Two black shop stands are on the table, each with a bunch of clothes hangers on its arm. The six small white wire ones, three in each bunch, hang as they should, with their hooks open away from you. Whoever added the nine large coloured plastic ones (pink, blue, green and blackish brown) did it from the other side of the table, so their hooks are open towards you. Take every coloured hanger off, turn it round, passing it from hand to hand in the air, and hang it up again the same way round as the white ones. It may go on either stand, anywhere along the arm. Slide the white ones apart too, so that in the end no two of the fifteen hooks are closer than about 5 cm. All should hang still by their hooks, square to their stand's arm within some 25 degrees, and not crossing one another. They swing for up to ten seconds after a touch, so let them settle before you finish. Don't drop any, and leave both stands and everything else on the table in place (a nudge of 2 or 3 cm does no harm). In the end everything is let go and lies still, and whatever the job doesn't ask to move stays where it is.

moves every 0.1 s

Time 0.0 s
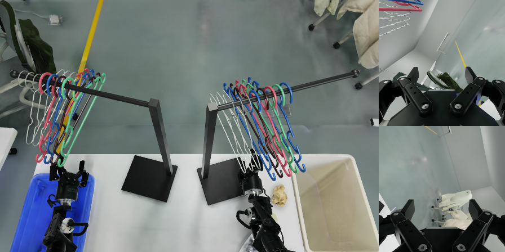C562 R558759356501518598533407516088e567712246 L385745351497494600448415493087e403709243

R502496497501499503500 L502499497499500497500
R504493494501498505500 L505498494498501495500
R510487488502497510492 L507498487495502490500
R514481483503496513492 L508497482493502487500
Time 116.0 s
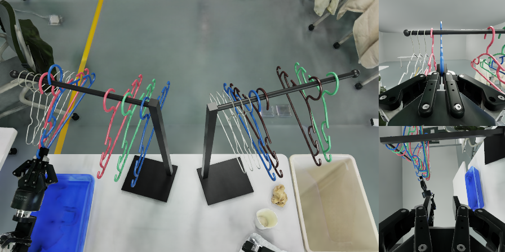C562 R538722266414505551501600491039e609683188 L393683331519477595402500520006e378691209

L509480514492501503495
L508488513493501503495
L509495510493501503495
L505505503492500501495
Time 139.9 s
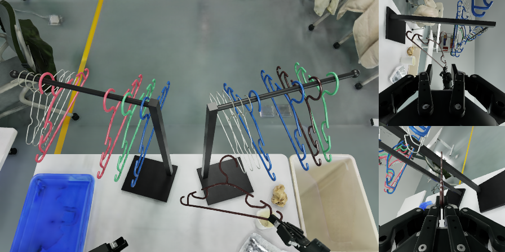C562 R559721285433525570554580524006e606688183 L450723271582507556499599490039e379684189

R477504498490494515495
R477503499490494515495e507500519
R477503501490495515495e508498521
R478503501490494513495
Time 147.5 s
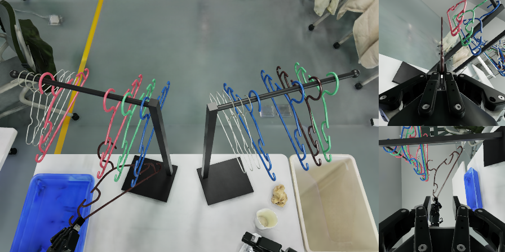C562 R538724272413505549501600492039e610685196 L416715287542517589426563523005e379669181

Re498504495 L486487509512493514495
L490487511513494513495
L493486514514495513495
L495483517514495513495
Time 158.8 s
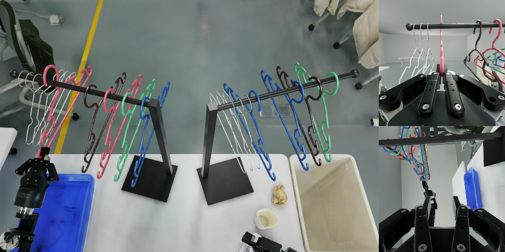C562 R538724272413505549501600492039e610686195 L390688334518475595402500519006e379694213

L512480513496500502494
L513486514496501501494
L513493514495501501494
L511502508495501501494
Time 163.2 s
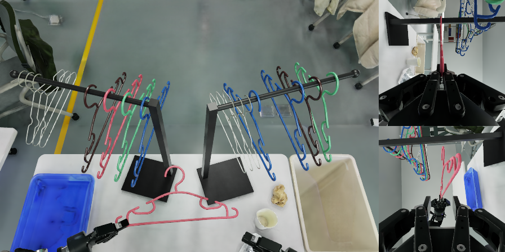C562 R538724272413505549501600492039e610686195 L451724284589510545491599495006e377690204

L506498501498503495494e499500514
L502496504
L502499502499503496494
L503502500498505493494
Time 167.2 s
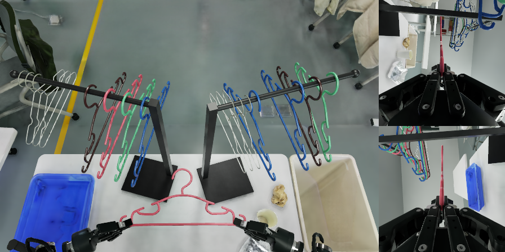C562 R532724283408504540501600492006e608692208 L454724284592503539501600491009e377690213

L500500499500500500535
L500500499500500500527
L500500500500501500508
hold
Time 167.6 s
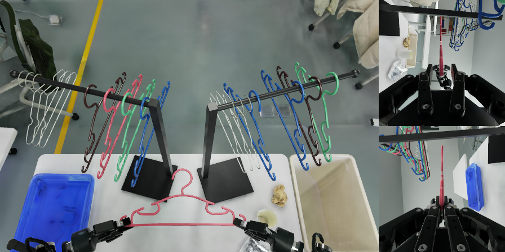C562 R532724283408504540501600492006e608692208 L454724284592503538501600491039e377690213

hold
hold
L498500495500499500500
L496500491500497500500
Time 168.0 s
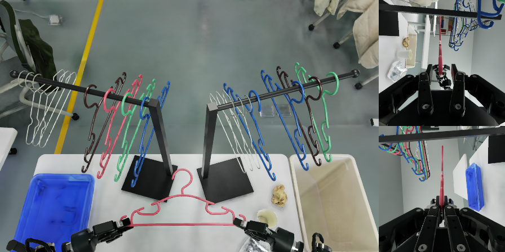C562 R532724283408504540501600492006e609692208 L453724283592502539501600492039e377689211

R503500500501501498495 L491500480499494501500
R505499500502502496495 L489500471498493500500
R512497500505503493495 L485500475499491503500
R517496500508504490495 L483501483501489506500
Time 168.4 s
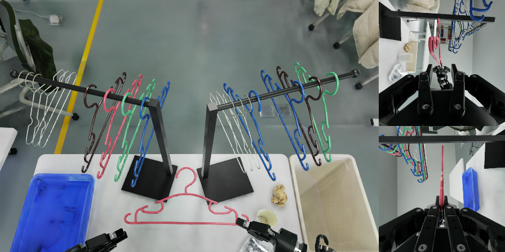C562 R535724283410508543508600497006e610688206 L449722276587504550499600494039e375683201

R523496499510506487495e510470490 L483497502505490511500
R527495498510506486495e510465489 L484497515506492513500
R529495497510506484495 L482494522508492513500
R530495499510506484495 L480494521509492513500e501495491
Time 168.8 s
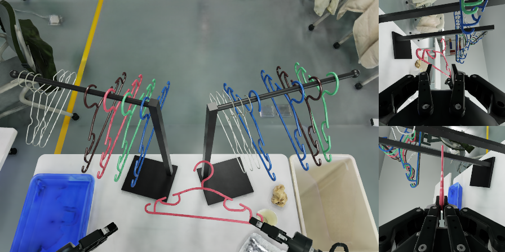C562 R546721283418518554527596511006e613675203 L441719283578512561482598504039e374676197

R530496499510505484495 L479494520509492513500e503500488
R531495501510505484495 L478496519509491512500
R531494503509505483495e500467497 L478496520509492512495
R532494505509505483495e498465501 L477495520510493513495
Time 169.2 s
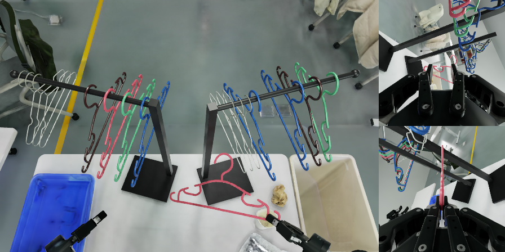C562 R559717286427526564549584522006e614661201 L432717291568515572464592515036e375676195

R532496506508505484495 L476495521511493513495e503508494
R530497511508505484495 L475495521510492513500e504512493
R519498504504503489495 L485498512505495506500
R520495504504503490495 L485497511506495507500
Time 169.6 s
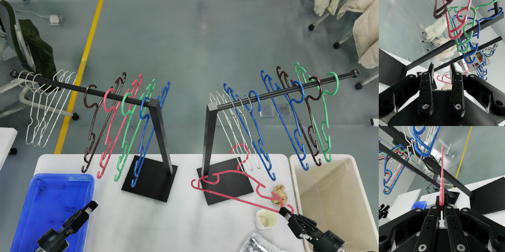C562 R568714290435530570564571529006e613652203 L424715298559515579449583522033e376679193

R530495506506507486495e500527456 L479495517509494511500
R537492512510510485495e498523464 L474493522511493512500
R531487516513509488495 L474493522512493512500e503515502
R520487518515507490495 L474493522512492512500e504517502
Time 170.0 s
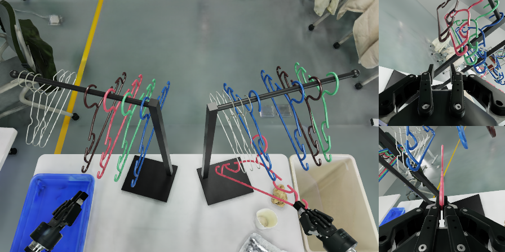C562 R580711295450530581580552530006e613659192 L415712306549512586433569528033e376682194

R515487518516507490495 L474492522512492512500
R509490516516506491495 L474492522512493512494
R505489514517505492495e501518501 L474492522511493512494
R503488512518504493495e500527497 L474492522511493512495
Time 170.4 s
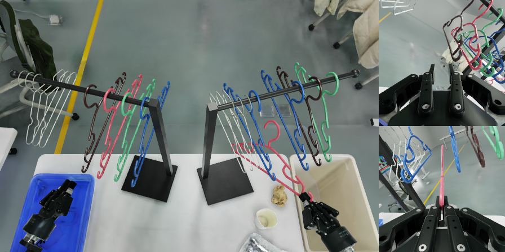C562 R584708301460517590588534533006e613664193 L404710314538506592419550531028e377687197

R503484512520505494495 L474492522512493512500
R504486509519505494495 L474492522512492512500
R503486507519505495495 L475491522512493512500
R504487503519505495495 L475491523512493512500
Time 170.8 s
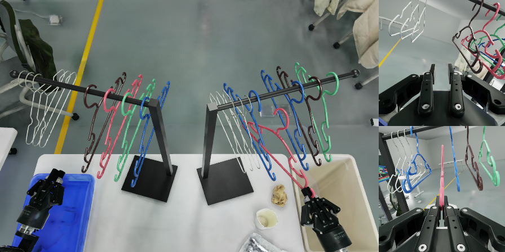C562 R585703304466496594593516534006e612675192 L393707323528496596409529528027e378692203

R503485500519505496495 L474491523512493512500
R501482497518505496495 L475490523512493511500
R499478495518505497495 L475490522512493511500
R496476501514504499495 L478491521511494511495
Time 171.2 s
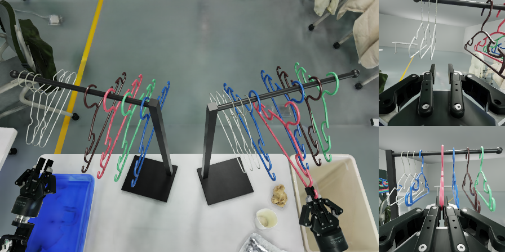C562 R584695303471474592595502530006e609685190 L383704331521485597403509522026e380697211

R493476507510503501495e491523501 L479492519510494510495
R488478514508502501495e492525507 L489494512506497505500
R489481519507502502495 L497497505
R487490523504501501495
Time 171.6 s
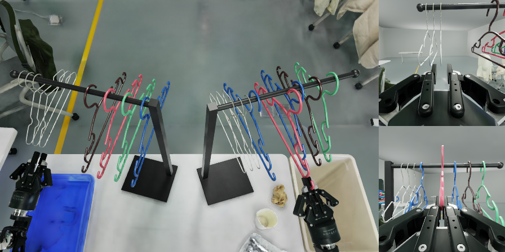C562 R580688309474466590596500528006e606694194 L379702335518479596402501519022e382699216

R487498524503501501495
R489508522503501501495
R491512519502501502495
R495508511
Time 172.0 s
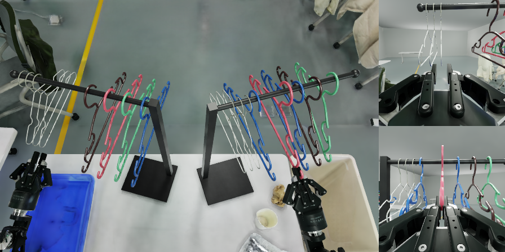C562 R576692316476463590596501527006e603702201 L379702335518479596402501519022e382699216

R496508508502501501495 Le497494500
R497512507503501501495 Le496494500
R496513507503501502495 L498497500
R497507505
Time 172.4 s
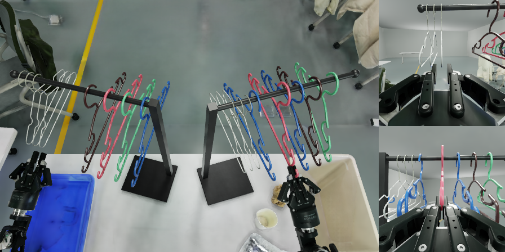C562 R575696319477460589597502525006e599707205 L379702335518479596402501519022e381698217

R498506504 L501502500
R499506503502500500495 L500502500
R499507503
R499506503502500501495
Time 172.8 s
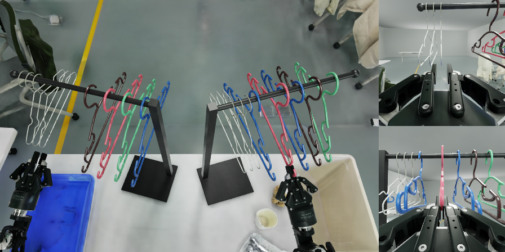C562 R574698320477458588597501525006e597709206 L379702335518479596402501519022e381697217

R498505503e488512503
R498505503502501501495e487512502
R500505502
R500503502
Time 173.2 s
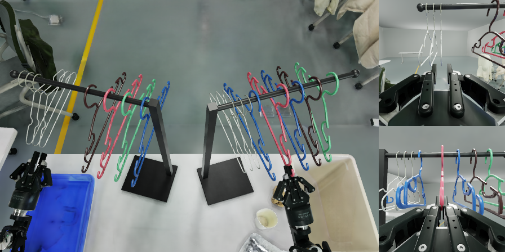C562 R574700321479456587597502525006e594712207 L379702335518479596402501519022e381697217

Le498496500
Le498496500
hold
hold
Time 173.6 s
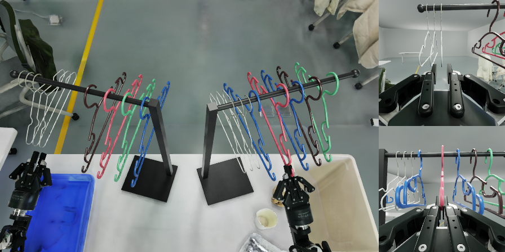C562 R574700321479456587597502525006e593712208 L379702335518479596402501519022e381696217

L501502500
L501502500
hold
hold
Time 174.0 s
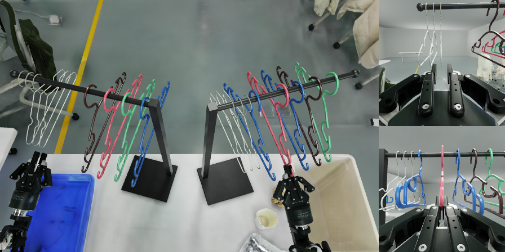C562 R574700321479456587597502525006e593712208 L379703335518479596402501519022e381697217

hold
R501503502501499499495 L502498504
R502505504502498499495 L503497508
R504507506503498499495 L505497515
R504506506503498499495 L505497520
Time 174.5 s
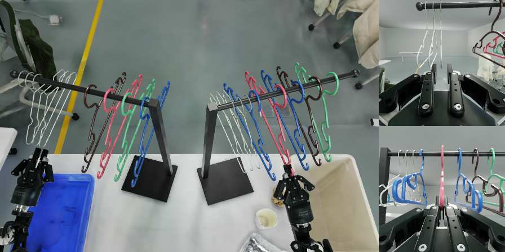C562 R574702322475454585596499528006e592713211 L380702339518480596402501519022e382697220

R503506505e489508506 L506494521
R501506502e488509501 L506494521
R501504500500501501517 L504496513500500499477
R501503500499501500517 L503498505500500499477
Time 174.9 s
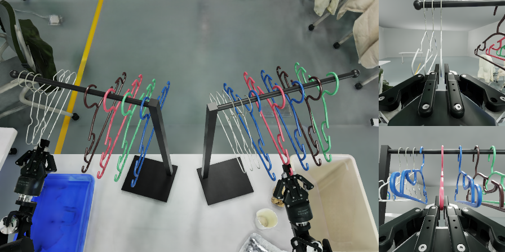C562 R574704323474453585596499528013e589715212 L381700345518479596402501518007e383697226

R502500500500500500514 L501500500500500500488
L501501500
R502500500
hold
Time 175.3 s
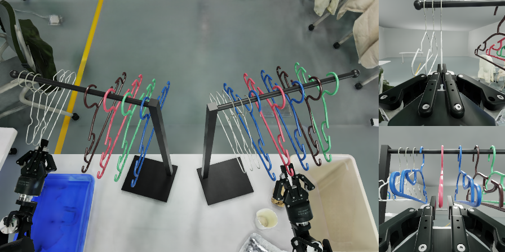C562 R575704323474453585596499528022e589715212 L381700345518479596402501518003e384697226

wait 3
R501502496
R502504492
R506510483
R510515476
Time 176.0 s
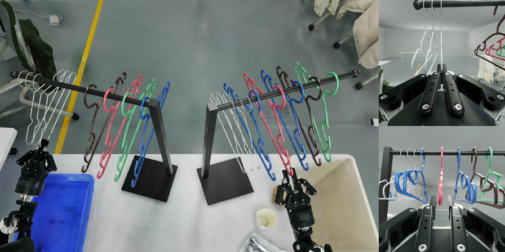C562 R576706318474453584596499529022e589715209 L381700345518479596402501518003e384697226

R496511476498500500500
R483504480e493505475
R478498482498498501500e490506477
R488500489 Le497495500
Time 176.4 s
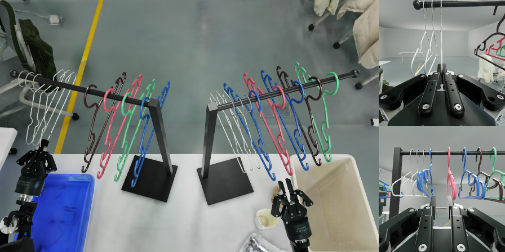C562 R571708311473455585596499529022e588716200 L381700345518479596402501519003e383697226

R489499493 Le497495500
R488497495500499500500
R488496495
R490498496
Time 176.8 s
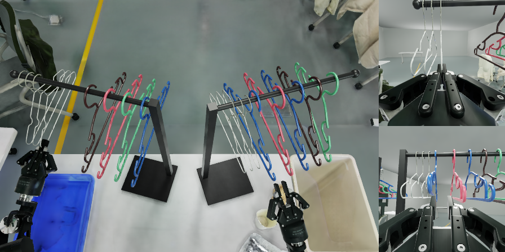C562 R567706309473455585595499530022e587717198 L381700345518479596402501519003e383696226

R492498497e490505494
R493499498499499500500e490506495
R494498498
R494498497
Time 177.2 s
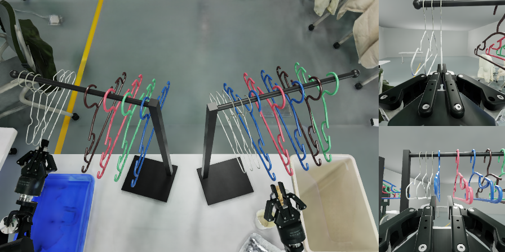C562 R565705308472455585595499531022e584718196 L381700345518479596402501518003e383696226

R494498498
R495499498
R497500499
hold
